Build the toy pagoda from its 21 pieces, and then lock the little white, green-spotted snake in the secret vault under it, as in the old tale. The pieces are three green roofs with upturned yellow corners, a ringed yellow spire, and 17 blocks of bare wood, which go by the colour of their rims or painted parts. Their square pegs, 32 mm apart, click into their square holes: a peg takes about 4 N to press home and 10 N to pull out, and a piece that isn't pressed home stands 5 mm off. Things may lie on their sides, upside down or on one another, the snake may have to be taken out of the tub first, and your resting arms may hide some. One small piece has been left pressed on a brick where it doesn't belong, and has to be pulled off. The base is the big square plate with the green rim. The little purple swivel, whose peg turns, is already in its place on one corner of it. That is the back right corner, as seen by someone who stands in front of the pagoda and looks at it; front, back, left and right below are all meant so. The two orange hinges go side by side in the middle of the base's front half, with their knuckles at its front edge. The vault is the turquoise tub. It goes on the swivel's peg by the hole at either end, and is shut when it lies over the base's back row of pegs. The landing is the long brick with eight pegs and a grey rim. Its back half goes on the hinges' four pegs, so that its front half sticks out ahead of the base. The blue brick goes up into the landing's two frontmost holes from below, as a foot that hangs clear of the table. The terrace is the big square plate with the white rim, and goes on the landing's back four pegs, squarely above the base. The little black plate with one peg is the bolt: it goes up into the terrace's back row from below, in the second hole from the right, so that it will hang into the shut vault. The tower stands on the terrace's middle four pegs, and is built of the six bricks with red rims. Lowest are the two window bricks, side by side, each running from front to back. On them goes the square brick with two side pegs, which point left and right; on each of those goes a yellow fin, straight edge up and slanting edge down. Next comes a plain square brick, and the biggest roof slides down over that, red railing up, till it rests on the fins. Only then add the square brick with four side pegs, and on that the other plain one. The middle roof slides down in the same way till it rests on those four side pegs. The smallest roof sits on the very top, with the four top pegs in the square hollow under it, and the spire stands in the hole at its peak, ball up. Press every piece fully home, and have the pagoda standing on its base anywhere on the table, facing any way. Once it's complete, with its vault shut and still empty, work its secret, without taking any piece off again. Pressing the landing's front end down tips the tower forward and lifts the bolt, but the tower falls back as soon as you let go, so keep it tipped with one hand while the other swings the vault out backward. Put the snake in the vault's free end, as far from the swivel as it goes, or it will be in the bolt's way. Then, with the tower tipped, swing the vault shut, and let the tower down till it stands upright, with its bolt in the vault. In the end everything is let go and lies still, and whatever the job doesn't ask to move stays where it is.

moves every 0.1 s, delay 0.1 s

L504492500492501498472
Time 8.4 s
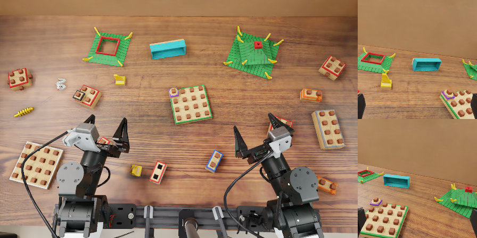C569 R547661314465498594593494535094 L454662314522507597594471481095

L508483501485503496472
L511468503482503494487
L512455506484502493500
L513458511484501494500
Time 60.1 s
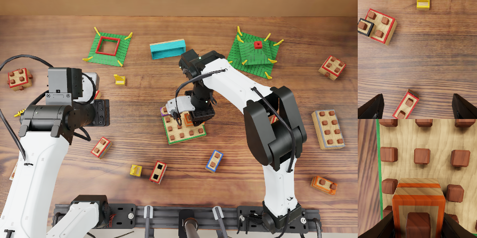C569 R511704326486596477471519594031 L445665321501590543600497505061

R499503499509502495490
R501503499509502493490
R505504500509501491490
R506505501509501491490
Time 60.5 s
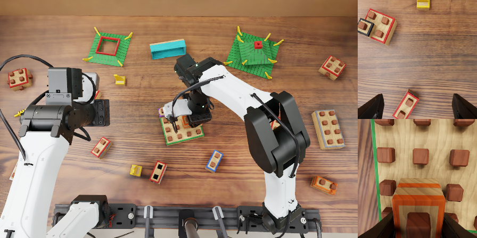C569 R509704325488598485472512595031 L445665321501590543600497505061

R507506501509501491490
R508506501509501491490
R509507501507501491490
R510507501505501492490
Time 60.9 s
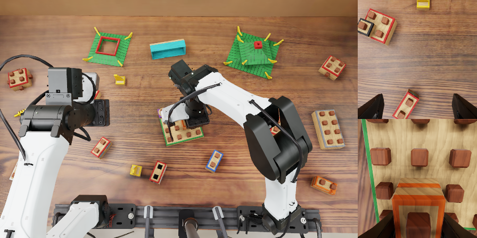C569 R509705324494600493472505596031 L445665321501590543600497505061

R511509501502501493490
R511510500500501493490
R514515497498501492490
R516520495497501491490
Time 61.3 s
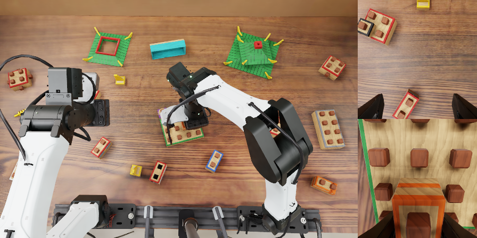C569 R509705324495600495473503596031 L445665321501590543600497505061

R515520495497501491490
R517523493496501490490
R518526492495500490490
R519528490494500489490
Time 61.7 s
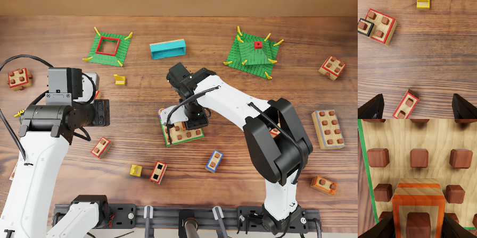C569 R509705324495600496473503596031 L445665321501590543600497505061

R519528490494500489490
R520530489493500489490
R521532487492500488490
R522534486492500487490
R524536485491500487490
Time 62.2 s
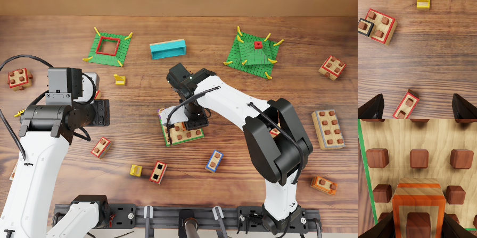C569 R509706324495600496473503596031 L445665321501590543600497505061

R524537485491500487490
R524536485491500487490
R524536485491500487490
R524536485491501487490
R524535485491501487490
R524536485491500487490
R524536485491500487490
R524535485491500487490
R524535485491500487490
R525538483490500486490
R527540482489500485490
R528542481489500485490
R529545480488500484490
R529544480489500483490
R528543481490501483490
R528543481491501482490
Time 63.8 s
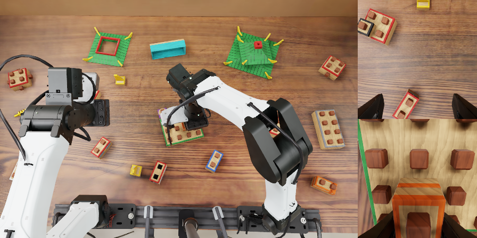C569 R509706324496600497473502596031 L445665321501590543600497505061

R529541482491501482490
R529541482490501483490
R528541482490501484490
R528541482490501484490
R528541482490501484490
R528541482490501484490
R528541482490501484490
R528541482490501484490
R528541482490501484490
R521531486492501488490
R514521491495501492490
R507511495497500496490
R501502499500500499490
R502502499500500499518
R503503499500500498518
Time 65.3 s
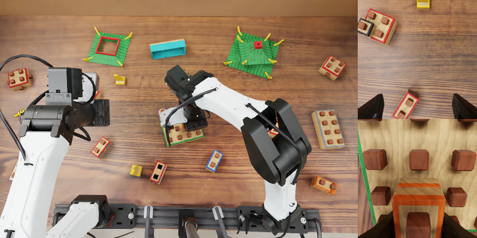C569 R509706324498600497473502596032 L445665321501590543600497505061

R503503499499500498515
R503502501
R503502501
R503502502
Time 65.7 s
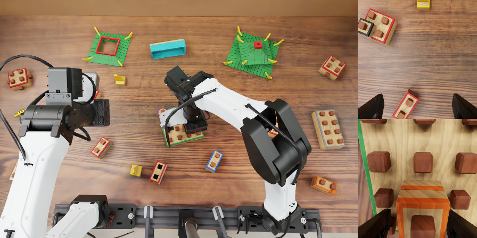C569 R509706323498600497473503596048 L445665321501590543600497505061

R503495504501500499500
R502489505502500499500
R501474506
R500461508503501500500
R509453517505506501500
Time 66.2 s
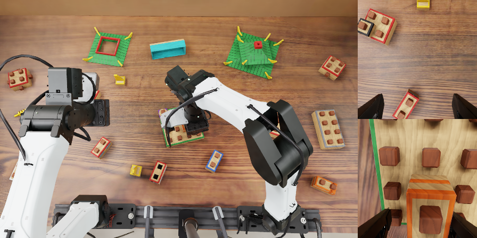C569 R510703322499600494473505596048 L445665321501590543600497505061

R520452523505511501500
R533466526504516501500
R541480529504520500500
R541489524503519499500
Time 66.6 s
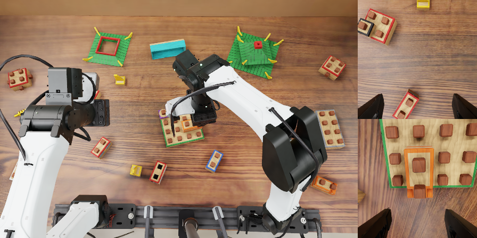C569 R516690325497600497482503598048 L445665321501590543600497505061

R543493517501519498537
R547495513500520498537
R546497510500519497517
R546498508500519497500
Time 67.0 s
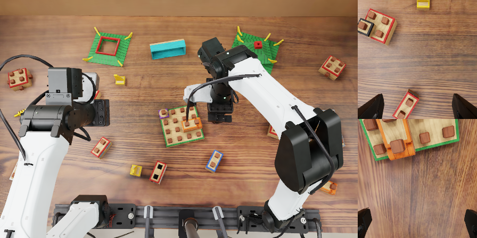C569 R529687330495600499502501600084 L445665321501590543600497505061

R547498506499520497500
R545498505499519497500
R546498503499519497500
R548498500499520497500
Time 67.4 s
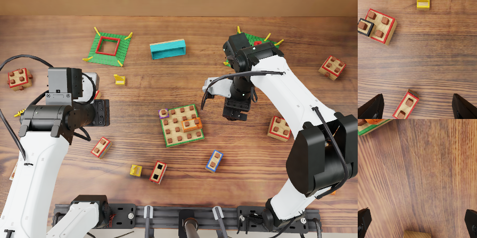C569 R541686331495600500521501598084 L445665321501590543600497505061

R544499499499518497500
R545499497499519497500
R546499494499520497500
R542499494498519497500
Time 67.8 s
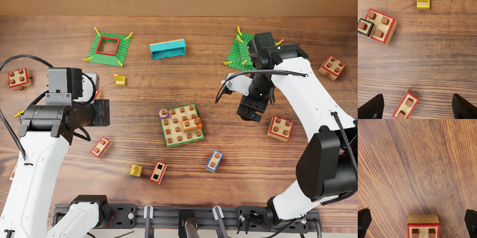C569 R554684330495600501539501592084 L445665321501590543600497505061

R543499492498519497500
R545500490498521497500
R540501490498518498500
R540500487498519498500
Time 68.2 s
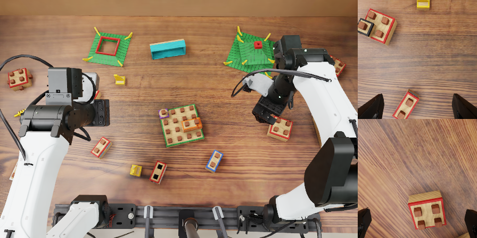C569 R566683326495600501557501582084 L445665321501590543600497505061

R542500484498520498500
R536501485498518498500
R536500483498519498500
R538501480497521498500
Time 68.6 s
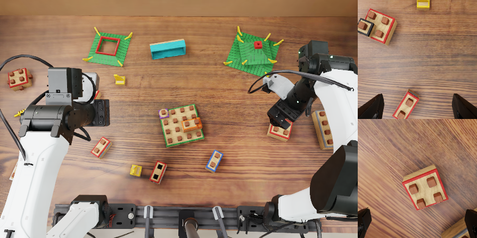C569 R577683322496600503572501570084 L445665321501590543600497505061

R534501482497518498500
R533501480498519498500
R535502475497521498500
R530502479497518498500
